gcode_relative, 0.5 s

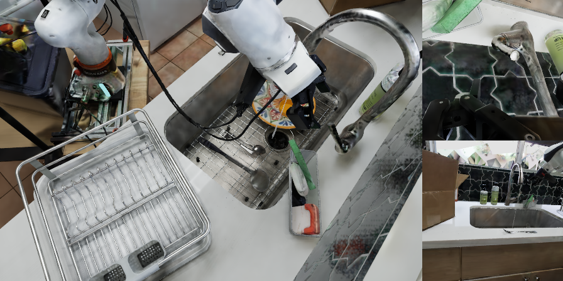R 638 -436 469, 64 -14 -75, 41 89 18, 88. Camera 367 -756 976, 3 46 -89, 100 -8 0

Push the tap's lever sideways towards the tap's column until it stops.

G91 G1 X0.3 Y-0.3 Z-0.5 A0.0 B0.0 C-0.3 S87.9
